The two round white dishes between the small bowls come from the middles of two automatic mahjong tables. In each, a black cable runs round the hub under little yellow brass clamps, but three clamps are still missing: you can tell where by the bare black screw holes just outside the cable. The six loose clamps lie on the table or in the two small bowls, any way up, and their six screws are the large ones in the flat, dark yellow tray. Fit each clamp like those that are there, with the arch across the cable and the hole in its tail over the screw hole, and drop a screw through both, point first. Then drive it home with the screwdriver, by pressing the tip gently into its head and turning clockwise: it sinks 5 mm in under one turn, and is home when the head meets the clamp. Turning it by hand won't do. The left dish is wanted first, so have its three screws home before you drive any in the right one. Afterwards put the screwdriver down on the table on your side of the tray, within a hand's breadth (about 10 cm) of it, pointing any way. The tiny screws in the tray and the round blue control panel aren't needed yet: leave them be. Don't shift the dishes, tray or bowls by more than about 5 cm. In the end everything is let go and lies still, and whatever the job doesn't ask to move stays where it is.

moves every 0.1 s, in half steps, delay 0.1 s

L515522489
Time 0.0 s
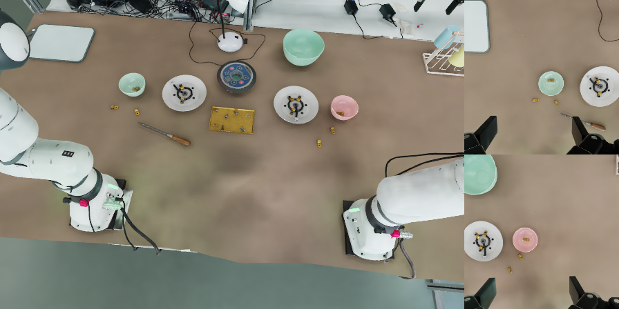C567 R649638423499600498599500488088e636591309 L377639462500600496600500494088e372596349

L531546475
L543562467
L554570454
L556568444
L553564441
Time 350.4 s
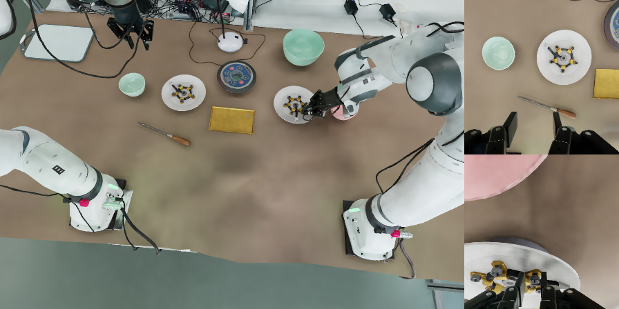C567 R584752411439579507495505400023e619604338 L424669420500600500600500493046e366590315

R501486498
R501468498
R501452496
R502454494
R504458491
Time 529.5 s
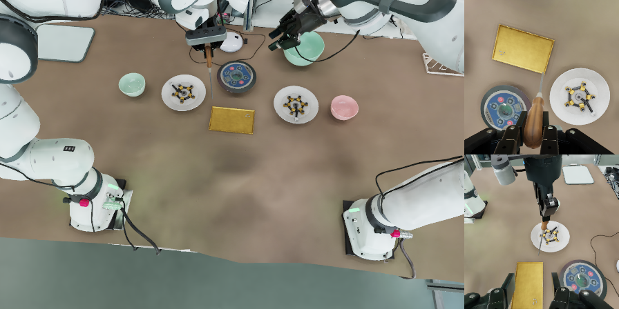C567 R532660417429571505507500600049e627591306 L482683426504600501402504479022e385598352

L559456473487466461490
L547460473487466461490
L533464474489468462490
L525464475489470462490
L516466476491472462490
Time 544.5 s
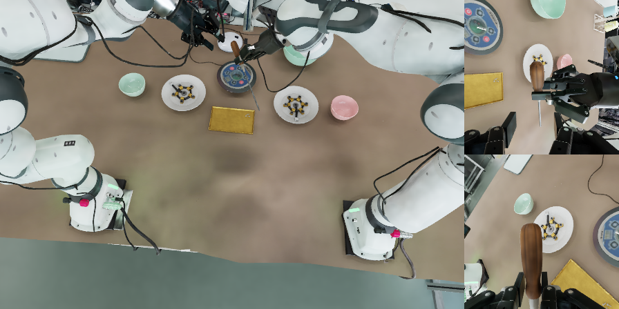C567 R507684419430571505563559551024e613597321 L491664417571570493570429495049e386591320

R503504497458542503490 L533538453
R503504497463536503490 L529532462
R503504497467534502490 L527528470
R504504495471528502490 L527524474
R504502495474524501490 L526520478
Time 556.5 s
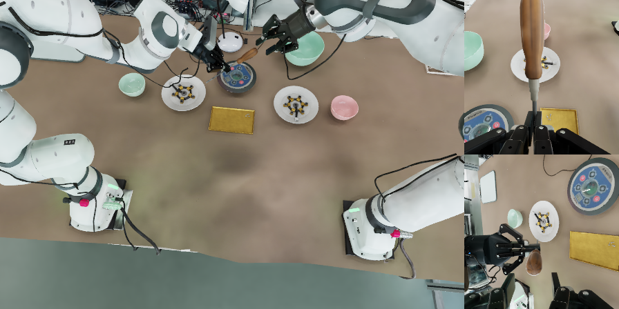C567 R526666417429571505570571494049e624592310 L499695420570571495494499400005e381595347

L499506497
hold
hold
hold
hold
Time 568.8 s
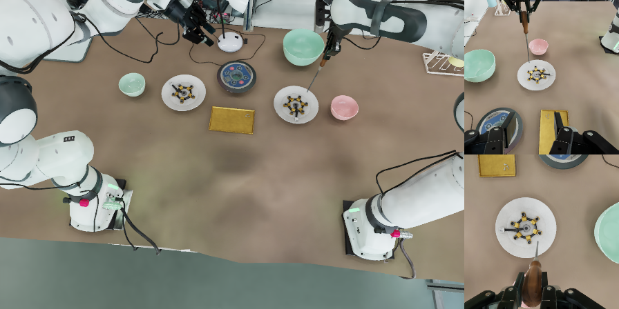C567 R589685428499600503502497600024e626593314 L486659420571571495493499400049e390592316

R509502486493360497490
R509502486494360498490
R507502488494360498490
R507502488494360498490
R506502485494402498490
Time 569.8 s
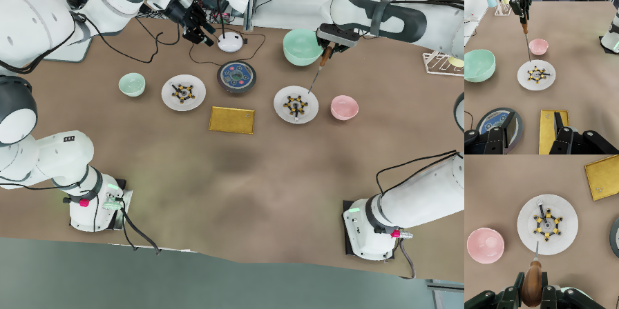C567 R589685428499600502407499537024e626593314 L486659420571571495493499400049e390592316

R509500488494496500490
R504500491
R500498494
R497498497
R496498499
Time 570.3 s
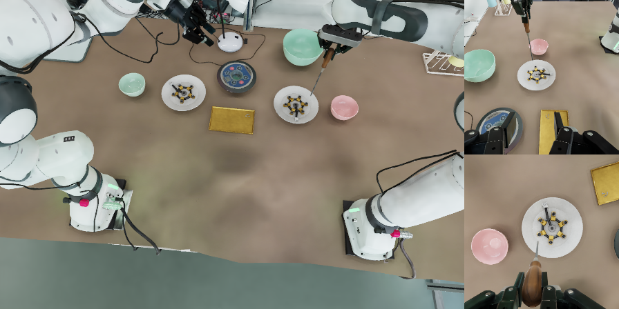C567 R591685427500600500406500534024e626593314 L486659420571571495493499400049e390592316

R496498499
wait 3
R493506491
R490510481502500501490
R488514474
R489518468504500500490
R492516469506502500490
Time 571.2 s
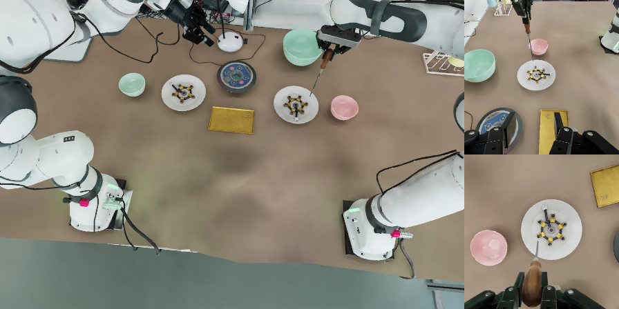C567 R589686426500600499406501533024e626593314 L486659420570571495493499400049e390592316

R499516476508504501490
R501516481508504501490
R504512484506504500490
R502514488506504500490
R502516490506504500490
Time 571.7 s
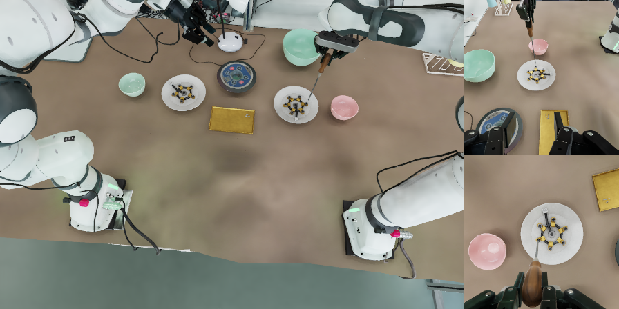C567 R588689424500600499405501532024e626593313 L486659420570571495493499400049e390592316

R501516492508504501490
R501518492506504500490
R501516492506504500490
R501516492506504500490
R500512494506504500490
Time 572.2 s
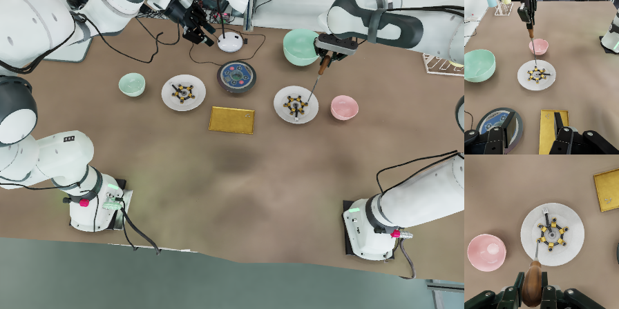C567 R589691423500600499405501532024e626593313 L486659420570571495493500400049e390592316

R500510494506504500490
R500508494506504500490
R500506496506504500490
R500506496506504500490
R500506496506504500490
R501504492506504500490
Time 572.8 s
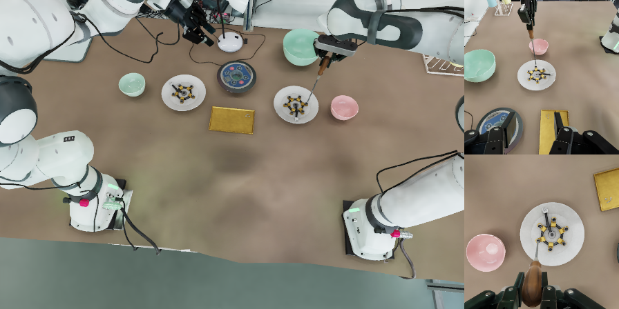C567 R588692423500600500405500533024e626592313 L486659420570571495493500400049e390592316

R502500490
R504496491
R504494495
R504494500
R505498504
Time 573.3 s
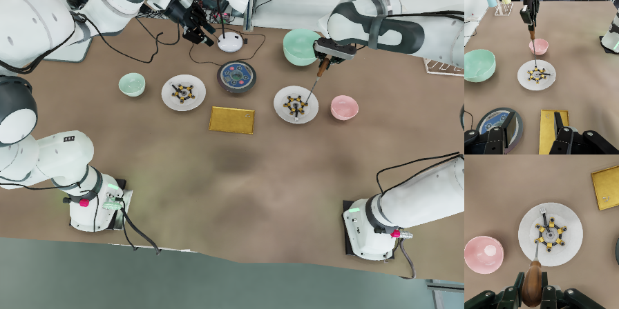C567 R588692422499600502406499534024e627592311 L486659420570571495493500400049e390592316

R504502506
R502504505
R502504505
R500504504
R499504504
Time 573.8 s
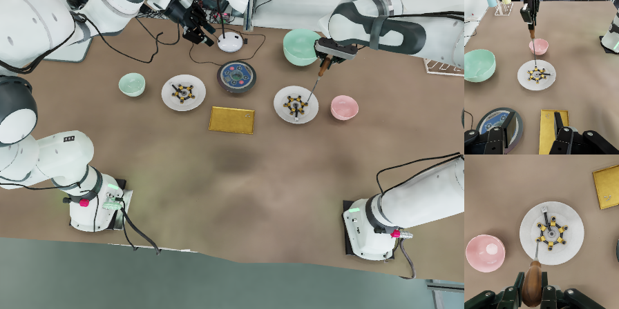C567 R589692422500600502406499534024e627592311 L486659420570571495493500400049e390592316

R499504504
R499504504
R499504504
R495504507
R492506510
R487506512
R484506513
R487502512
R491498512
R493496512
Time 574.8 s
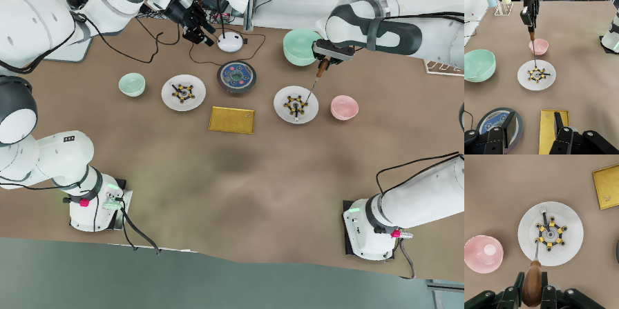C567 R587693422500600502406499534024e627592312 L486659420570571495493500400049e390592316

R495494513
R496496511
R497498507
hold
hold
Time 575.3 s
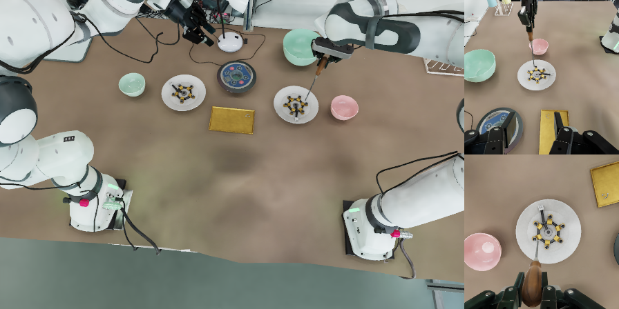C567 R587693424500600503406499534024e626592313 L486659420570571495493500400049e390592316

R502500494
R501498492
R503498493
R502496494
R501496496
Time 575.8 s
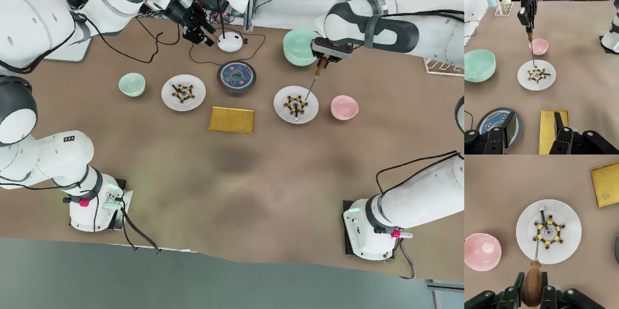C567 R587693424500600502406500534024e626593313 L486659420570571495493500400049e390592316

R501496496
hold
hold
hold
R494500500
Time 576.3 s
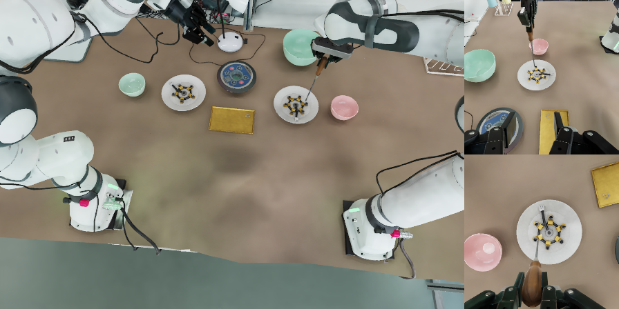C567 R587693424500600502406500534024e626593313 L486659420570571495493500400049e390592316

R489500502
R489502502
R490502503
R494502504
R496502505
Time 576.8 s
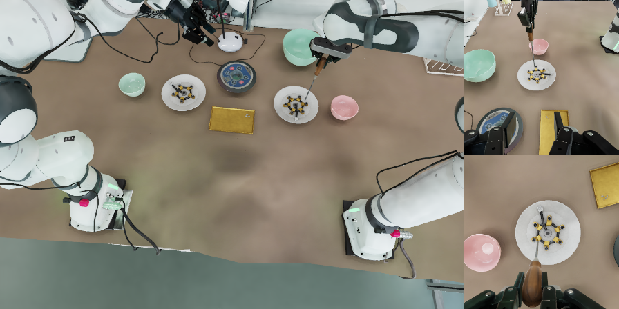C567 R586693424500600502406500534024e626593313 L486659420570571495493500400049e390592316

R496502505
R497504503
R497504503
R497504503
R497504503
R497504503
R497502503
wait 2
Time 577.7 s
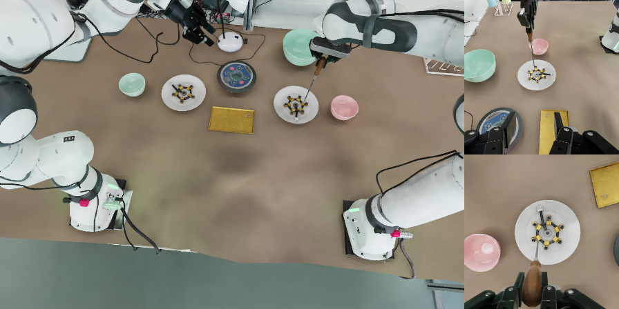C567 R585693424500600502406500534024e625593314 L486659420570571495493500400049e390592316

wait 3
R494502500
R489504500
R485504501
R483506504
R486506503
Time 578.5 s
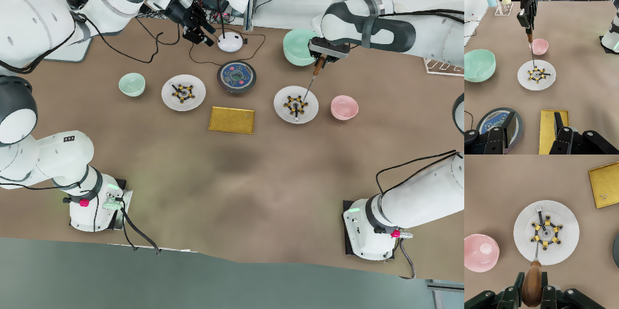C567 R584693424500600502406500534024e625593314 L486659420570571495493500400049e390592316

R492504505
R494502504
R497502503
R497500503
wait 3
R494502498
R491504495
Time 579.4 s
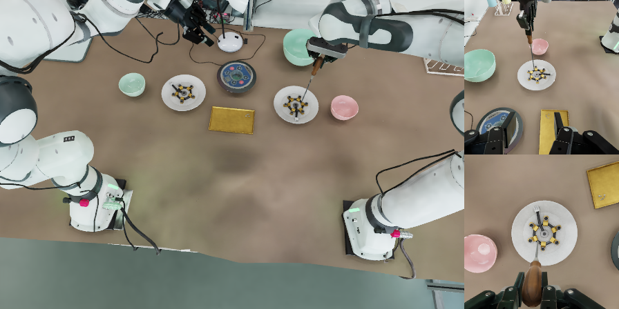C567 R583694425500600502406500534024e624593315 L486659420570571495493500400049e390592316

R490504492
R488504491
R492504493
R496504494
R500504496
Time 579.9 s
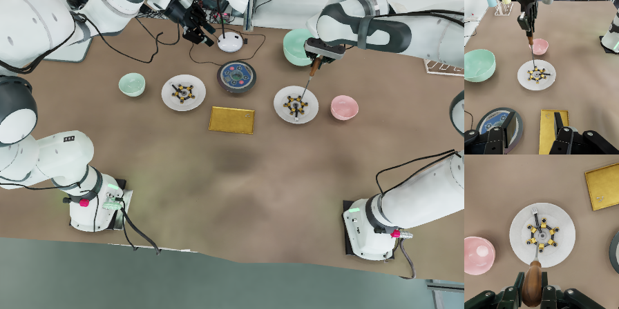C567 R581694424500600502406500534024e624593315 L486659420570571495493500400049e390592316

R501502496
R501502496
R501502496
R501502496
R501502496
R501502496
R501500496
R503498497
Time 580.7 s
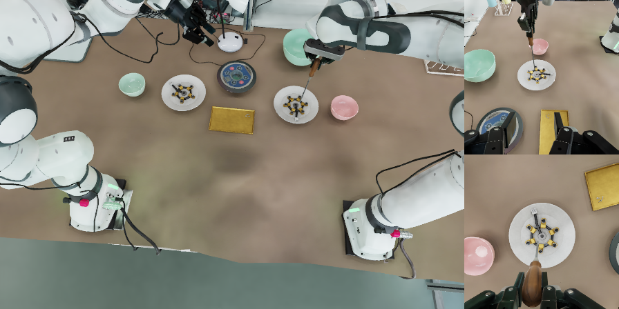C567 R581695424500600502406500534024e624593315 L486659420570571495493500400049e390592316

R503496497
R503496497
R503496497
R503484497
R501472496
R501448496
R501430496
R517440500
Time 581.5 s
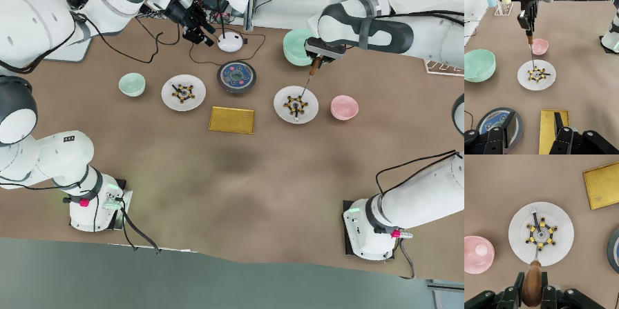C567 R581692424500600503406498534024e625593314 L486659420570571495493500400049e390592316

R528456506
R536476512
R536490512494498498490
R532496512494496498490
R528494511494494498490
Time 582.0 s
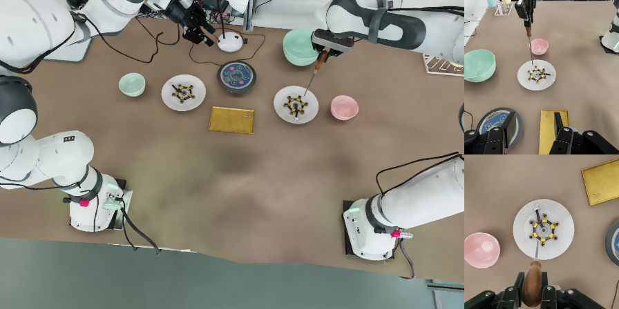C567 R585686425499600504407498537024e626592311 L486659420570571495493500400049e390592316

R526494510494494498490
R524494509494494498490
R524494509494494498490
R522494510494494498490
R516494508494492498490
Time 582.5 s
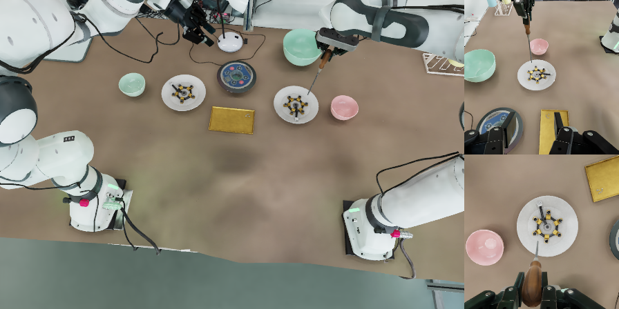C567 R589686426499600504407498537024e627592312 L486659420570571495493500400049e390592316

R510494506494492498490
R507494505494492498490
R507494505494492498490
R507494505494492498490
R504496506496494499490
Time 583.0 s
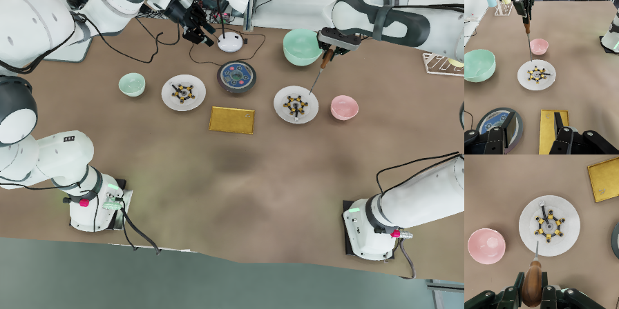C567 R590685426500600503407498535024e627592312 L486659420570571495493500400049e390592316

R501500509
R497504507
R496506505
R497506503
R497502501
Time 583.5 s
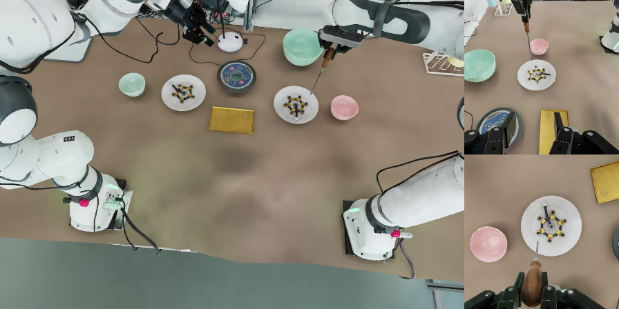C567 R591685427500600502406499533024e627592313 L486659420570571495493500400049e390592316

hold
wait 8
R498504489
R493508478
R491512469
R489516462
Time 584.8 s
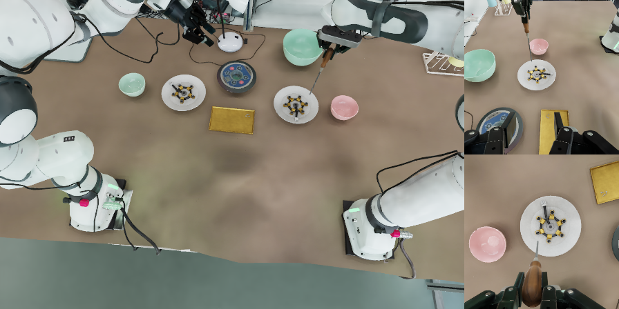C567 R590686427500600502406500533024e626593313 L486659420570571495493500400049e390592316

R494512466
R497514473
R501516481
R501516487504504501490
R499518491504504501490
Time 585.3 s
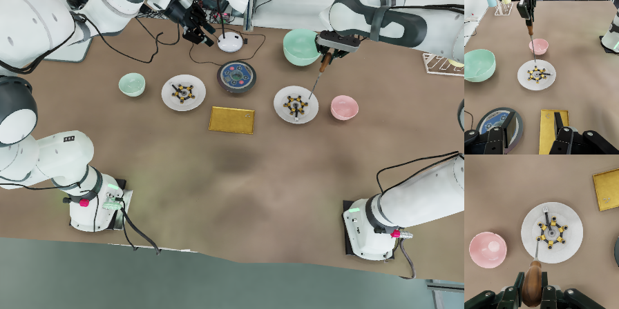C567 R589688423501600500405501532024e627592312 L486659420570571495493500400049e390592316

R498520493506504502490
R498520495506504500490
R497522497506504500490
R497520497506504500490
R497518497506504500490
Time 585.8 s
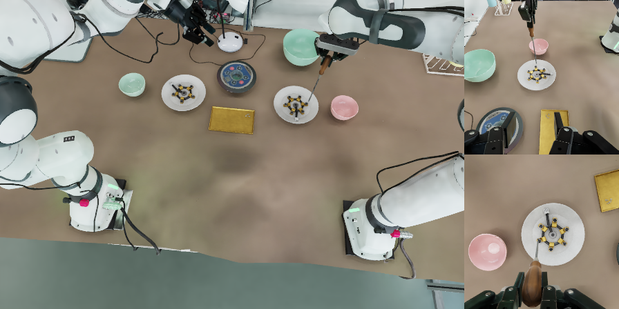C567 R589690423500600499405501532024e627592312 L486659420570571495493500400049e390592316

R498514499506504500490
R498512499506504500490
R498510499506504500490
R498508499506504500490
R498508499504504500490
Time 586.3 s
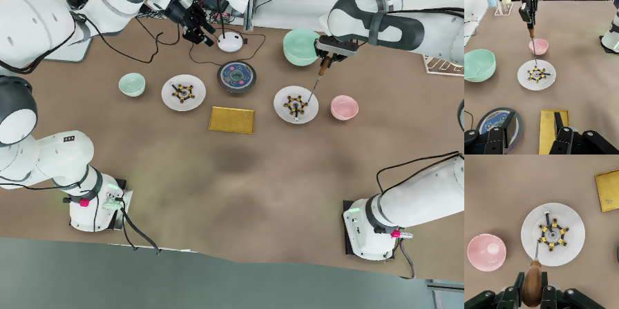C567 R589691423500600500405500532024e627592312 L486659420570571495493500400049e390592316

R499506497
R500502496
hold
R503496497
R504496500
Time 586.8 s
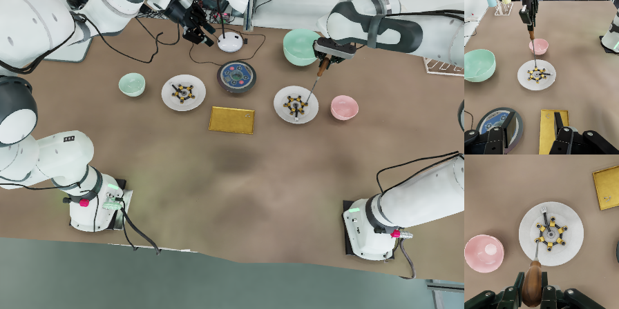C567 R588692422500600501406499533024e627592312 L486659420570571495493500400049e390592316

R506498500
R506500502
R506502502
R506502502
hold
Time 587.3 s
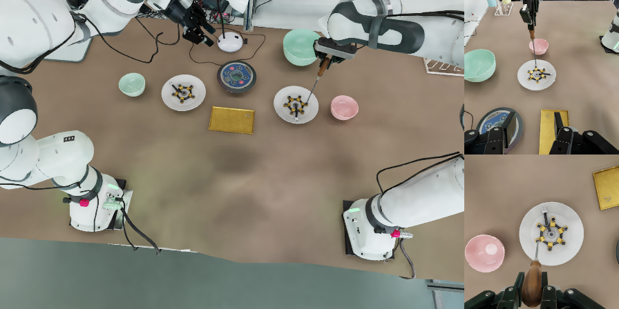C567 R588692422500600502406499533024e627592311 L486659420570571495493500400049e390592316

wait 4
R497504501
R497506501
R497506501
R499506502
R499504504
R499504504
R499502504
R499502504
R499502504
R499502504
R499502502
R499502502
R499502502
R499502502
hold
hold
